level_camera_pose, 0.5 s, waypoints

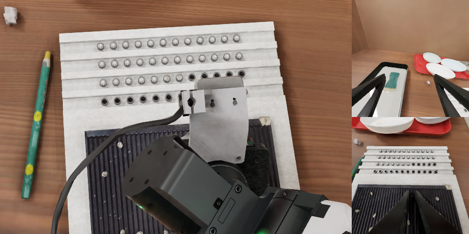R 75 690 211, -8 72 69, 99 1 11, 14. L -254 552 242, -3 9 100, 99 -11 4, 95. Camera 730, 7 94 33, 100 -7 0
R519672303492572569599501511014 L436638311497509600599489504095

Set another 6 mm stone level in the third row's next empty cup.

R519673303492572569599500511001
